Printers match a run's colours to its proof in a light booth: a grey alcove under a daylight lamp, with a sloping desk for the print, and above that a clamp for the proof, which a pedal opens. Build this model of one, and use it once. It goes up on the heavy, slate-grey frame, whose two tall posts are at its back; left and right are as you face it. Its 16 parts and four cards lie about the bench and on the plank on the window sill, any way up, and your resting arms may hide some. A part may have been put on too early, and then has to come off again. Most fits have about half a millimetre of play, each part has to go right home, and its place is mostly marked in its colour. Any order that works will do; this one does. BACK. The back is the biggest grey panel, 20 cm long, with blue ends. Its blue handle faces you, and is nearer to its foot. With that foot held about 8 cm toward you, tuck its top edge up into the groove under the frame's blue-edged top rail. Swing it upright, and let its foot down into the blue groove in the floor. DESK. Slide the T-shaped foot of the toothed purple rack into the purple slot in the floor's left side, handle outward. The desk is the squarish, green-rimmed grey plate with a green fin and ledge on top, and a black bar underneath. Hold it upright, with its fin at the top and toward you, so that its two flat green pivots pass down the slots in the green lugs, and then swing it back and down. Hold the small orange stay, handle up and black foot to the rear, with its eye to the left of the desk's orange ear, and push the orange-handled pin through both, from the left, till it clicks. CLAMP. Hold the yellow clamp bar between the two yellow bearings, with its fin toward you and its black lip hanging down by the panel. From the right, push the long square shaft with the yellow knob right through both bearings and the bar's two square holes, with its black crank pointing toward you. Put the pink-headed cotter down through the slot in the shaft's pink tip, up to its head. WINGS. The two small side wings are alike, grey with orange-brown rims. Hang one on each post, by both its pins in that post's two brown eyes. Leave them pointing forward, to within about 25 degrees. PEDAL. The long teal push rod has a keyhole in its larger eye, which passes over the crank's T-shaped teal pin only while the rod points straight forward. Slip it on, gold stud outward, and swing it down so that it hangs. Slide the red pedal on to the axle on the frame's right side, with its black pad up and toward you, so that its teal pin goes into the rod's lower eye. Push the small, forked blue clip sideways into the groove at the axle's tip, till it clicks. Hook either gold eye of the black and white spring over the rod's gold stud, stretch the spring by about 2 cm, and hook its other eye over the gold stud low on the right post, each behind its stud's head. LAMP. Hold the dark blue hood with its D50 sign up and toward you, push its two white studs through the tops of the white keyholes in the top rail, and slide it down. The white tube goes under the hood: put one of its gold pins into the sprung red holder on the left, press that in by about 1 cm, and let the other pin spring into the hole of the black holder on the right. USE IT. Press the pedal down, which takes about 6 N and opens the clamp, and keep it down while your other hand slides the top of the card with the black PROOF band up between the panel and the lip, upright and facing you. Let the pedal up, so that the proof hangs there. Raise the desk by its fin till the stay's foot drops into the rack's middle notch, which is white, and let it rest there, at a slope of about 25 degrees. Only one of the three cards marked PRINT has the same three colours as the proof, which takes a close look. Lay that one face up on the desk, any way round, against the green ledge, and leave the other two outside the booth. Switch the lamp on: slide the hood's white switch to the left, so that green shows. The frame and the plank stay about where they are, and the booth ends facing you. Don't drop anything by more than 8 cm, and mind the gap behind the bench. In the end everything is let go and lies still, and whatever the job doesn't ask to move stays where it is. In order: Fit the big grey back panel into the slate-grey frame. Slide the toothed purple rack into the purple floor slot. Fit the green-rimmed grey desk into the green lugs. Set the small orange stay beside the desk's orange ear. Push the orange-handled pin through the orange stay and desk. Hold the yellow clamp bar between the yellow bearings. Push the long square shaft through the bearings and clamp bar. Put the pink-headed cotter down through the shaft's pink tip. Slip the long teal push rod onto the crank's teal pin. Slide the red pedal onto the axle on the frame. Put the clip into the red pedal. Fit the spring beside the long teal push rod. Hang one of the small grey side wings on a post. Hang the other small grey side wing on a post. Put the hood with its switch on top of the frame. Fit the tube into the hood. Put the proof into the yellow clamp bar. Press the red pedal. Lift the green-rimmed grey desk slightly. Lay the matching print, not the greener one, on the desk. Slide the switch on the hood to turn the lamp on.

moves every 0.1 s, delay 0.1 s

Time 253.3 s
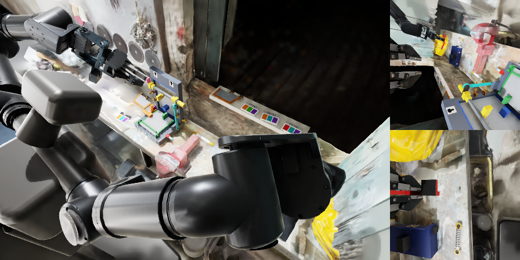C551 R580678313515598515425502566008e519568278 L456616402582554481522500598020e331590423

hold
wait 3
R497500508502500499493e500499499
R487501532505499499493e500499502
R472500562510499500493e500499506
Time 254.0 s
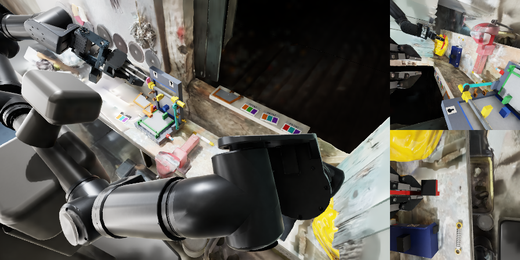C551 R579678316516597516425501566008e519567278 L456616402582554481522500598020e331590423

R456497587513499501493e501499510
R439493596514499503493e501499513
R424488597514500505493e500498514
R413484587510501507493e500498515
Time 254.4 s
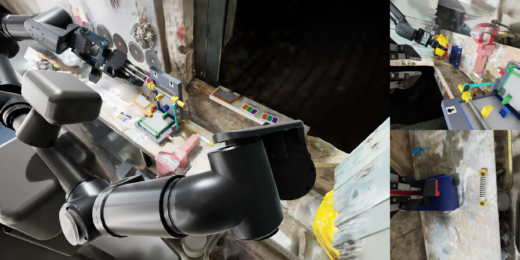C551 R561676349515593533427488567008e519567281 L456616402582554481522500598020e331590423

R406482571506502508493e500498515
R406482552503502508493e499498514
R412485532499502508493e499498512
R424487516497501507493e499498510
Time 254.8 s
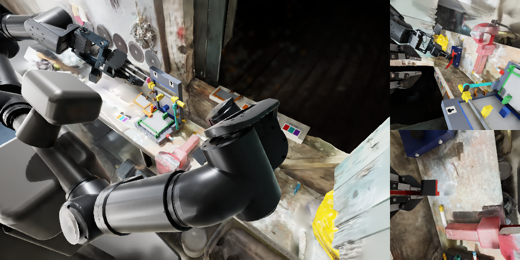C551 R525669374508592539433476570008e519566286 L456616402582554481522500598020e331590423

R442491506496500506493e499499508
R464495502497499503493e499499505
R485498502e500500503
R495500501
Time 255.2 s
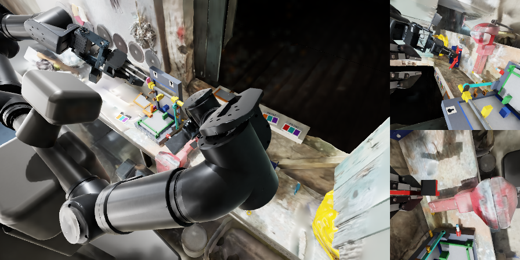C551 R506666376502594534435475572008e518566289 L456616402582554481522500598020e331590423

hold
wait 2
R498501503499500499493e500501505
R492505509496498497493e500502519
R481510517492496494493e499506537
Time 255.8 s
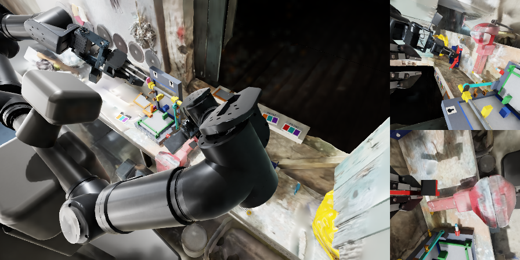C551 R505666377504594533435477572008e518566292 L456616402582554481522500598020e331590423

R467515524490495492492e498512553
R450519526489493494492e495519561
R437520524489492497492e492526562
R433517519491493499492e491529556
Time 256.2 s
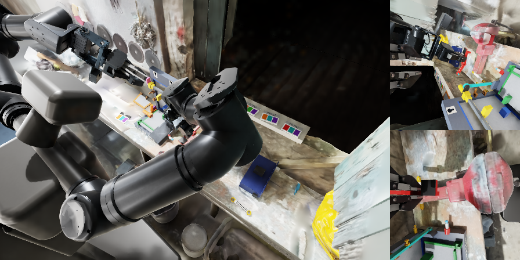C551 R491671386512597519429495570008e517571310 L456616402582554481522500598020e331590423

R439512513493494501492e491527544
R458508507495496502492e493519527
R481504503e497509512
R495501501
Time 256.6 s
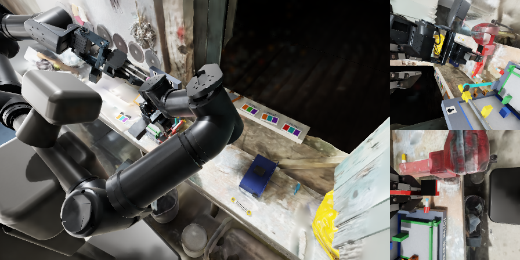C551 R472675390511599511424501565008e514579325 L456616402582554481522500598020e331590423

hold
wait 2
R503522505e499512509
R507563510e497535523
R507577504e496543526
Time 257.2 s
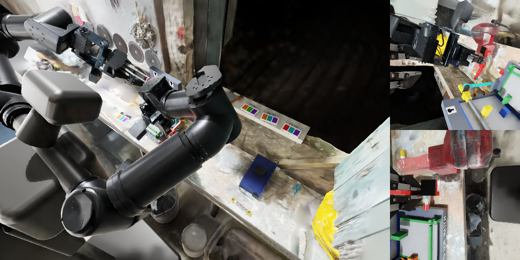C551 R472680393511598513424500565008e513582328 L456616402582554481522500598020e331590423

R502548495e498527514
R500515496
hold
hold
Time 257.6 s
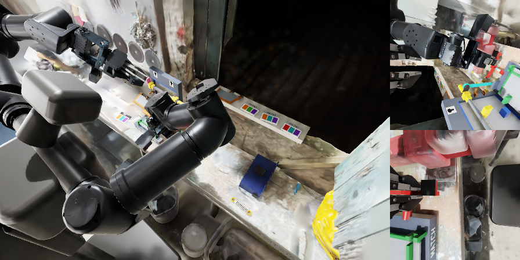C551 R474696393511599511424501565008e512592334 L456616402582554481522500598020e331590423

hold
R500500501
R499501502
R498501502501500499492
R497500501e503509498
R496500500e505511497
R496501500
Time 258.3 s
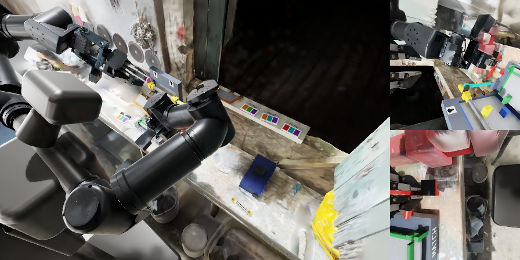C551 R473696393513598512424502565008e513593334 L456616402582554481522500598020e331590423

R497500501
R499499502
R498499502
R498500502e503509498
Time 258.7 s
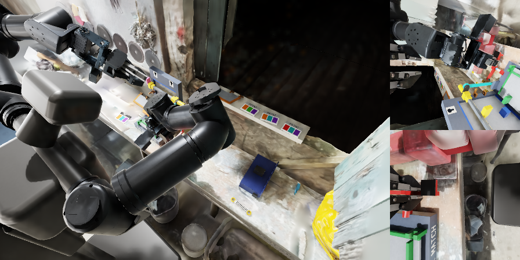C551 R473696394512599512424501565008e513595333 L456616402582554481522500598020e331590423

R497500502e504511498
R497500501
R497499502
R497499502
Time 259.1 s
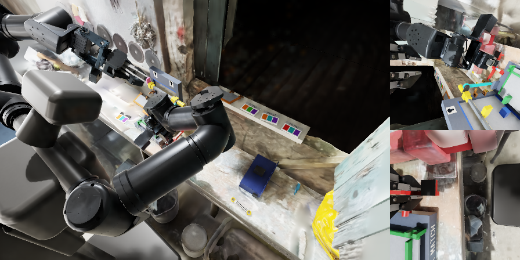C551 R472697394512599512424502565008e514598333 L456616402582554481522500598020e331590423

R496499503
R496499503e502508499
R496499504e503509498
R495499504
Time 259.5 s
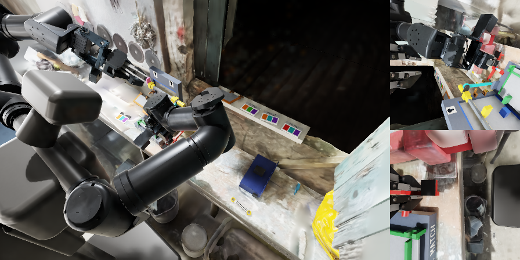C551 R472697394513599511425503566008e514599333 L456616402582554481522500598020e331590423

R500500500500500500492
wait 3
R500500500
R501499499
R501499499501499501493
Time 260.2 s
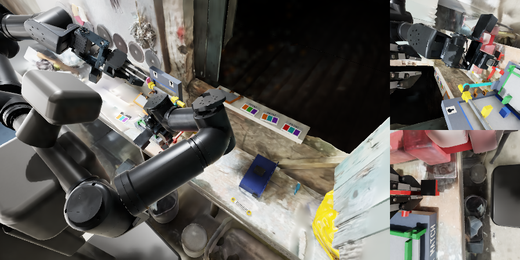C551 R472697394513599511425503566008e515600333 L456616402582554481522500598020e331590423

R501499498
R502499498
R501499498e504504496
Re503504496
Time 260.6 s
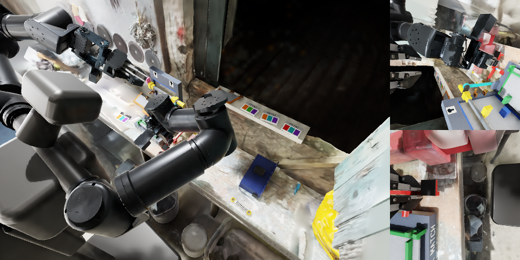C551 R473696394512598512424501565008e515600332 L456616402582554481522500598020e331590423

hold
hold
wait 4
R500500500500500501492
R500500501
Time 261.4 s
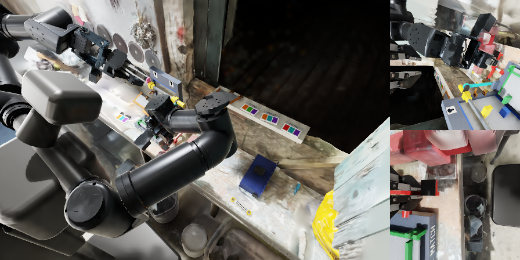C551 R473696393512599512424501565008e516601331 L456616402582554481522500598020e331590423

hold
hold
R499500501
R498500502
R498500502
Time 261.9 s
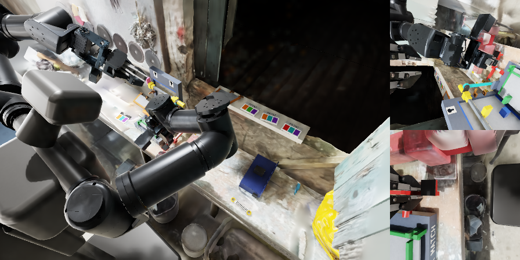C551 R473696394511599512424501565008e516601331 L456616402582554481522500598020e331590423

R499500502
R499500502
Re501507499
R498500501e501507499
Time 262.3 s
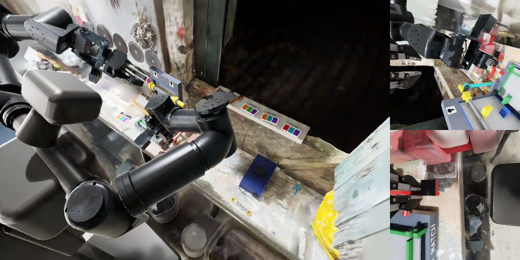C551 R472696394511599512424501565008e516601331 L456616402582554481522500598020e331590423

R498500502
R498500502
R498500503
R497500503
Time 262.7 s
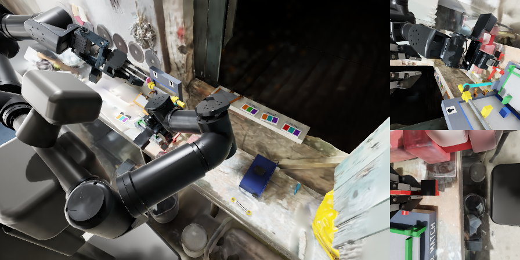C551 R471696394512599511424501565008e516603331 L456616402582554481522500598020e331590423

R497500504
R496500504
R500500500500500500493
hold
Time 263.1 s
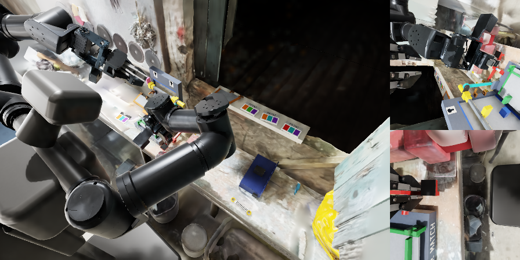C551 R471696394512599511424502565008e516603332 L456616402582554481522500598020e331590423

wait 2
R500500500
R501500499
R502500499
R502500498
R502500498
R502500499
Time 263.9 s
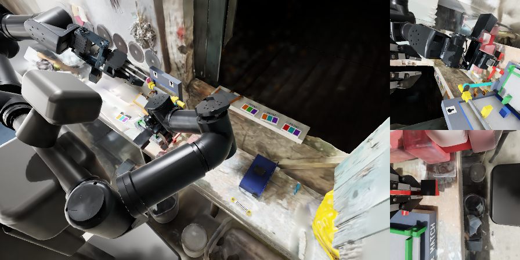C551 R472696394512599511424502565008e516603331 L456616402582554481522500598020e331590423

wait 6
R500500500500500501493
R501500501
hold
hold
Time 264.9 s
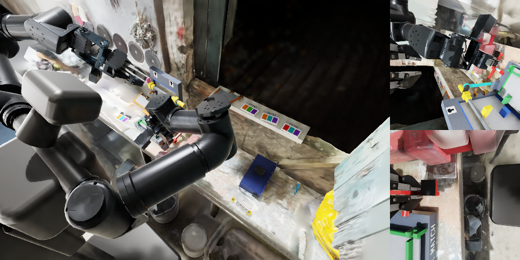C551 R472696394511599511424502565008e516603331 L456616402582554481522500598020e331590423

R498500501
R497500502
R497499503
R497500503
R496500504
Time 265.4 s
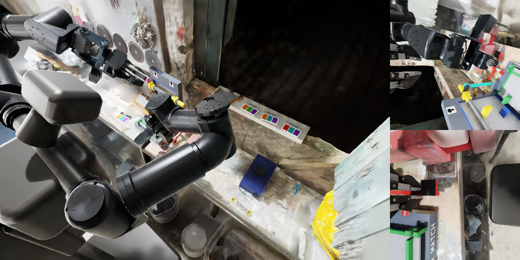C551 R472696394511599510424502565008e516603331 L456616402582554481522500598020e331590423

R495500505
R494500506e499508501
R494500506e500509500
R500500500500500500493
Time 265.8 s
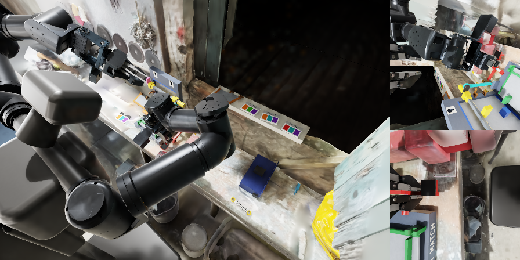C551 R471696394513599509425504566008e516604332 L456616402582554481522500598020e331590423

R500500500
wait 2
R500500500
R501500500501500501493
R502500499502500502493
R503500499
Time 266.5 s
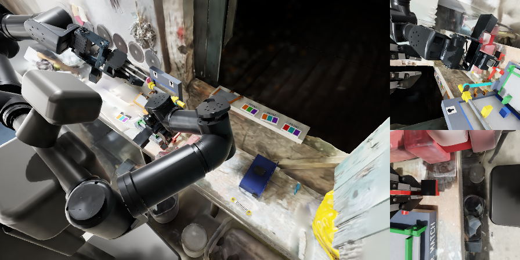C551 R471696394511599510424502565008e516605331 L456616402582554481522500598020e331590423

R503501499
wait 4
R500500499
R499500499500499500493
hold
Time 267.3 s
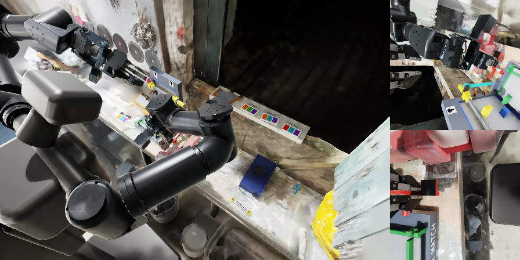C551 R472696394511599511424501565008e517605330 L456616402582554481522500598020e331590423

hold
R498500500
R497500501
R497500501
R497500502
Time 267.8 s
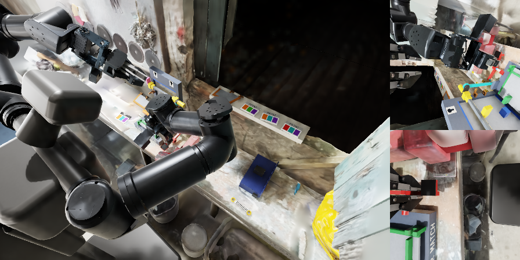C551 R472696394511599511424501565008e517605330 L456616402582554481522500598020e331590423

R496500503
R495500505
R494500505
R493500506
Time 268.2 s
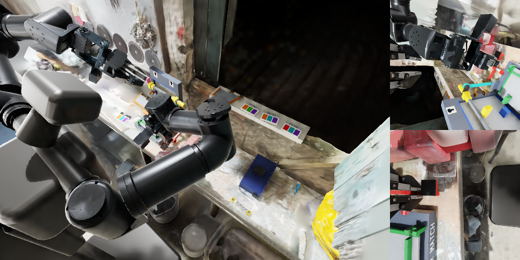C551 R471696394512599510424503565008e516605331 L456616402582554481522500598020e331590423

R500500500500500500492
hold
R502500499
hold
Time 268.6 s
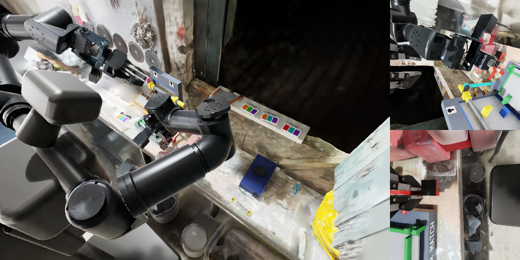C551 R471696395511599510424502565008e516605331 L456616402582554481522500598020e331590423

hold
R501500499
R502500499
R503499498
R503499498
R502500499
hold
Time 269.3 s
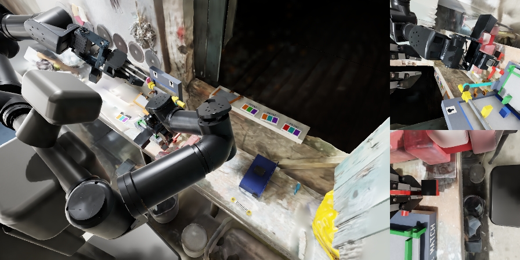C551 R472696394512599510424503565008e516605331 L456616402582554481522500598020e331590423

hold
hold
R499499500500500502492
R499499499499500503492
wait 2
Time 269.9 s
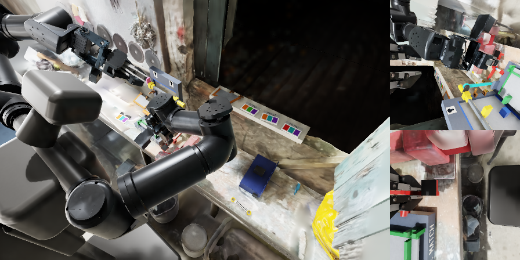C551 R472696393510599509424502565008e517605330 L456616402582554481522500598020e331590423

R499500502
R498500503
R497500502
R496500502
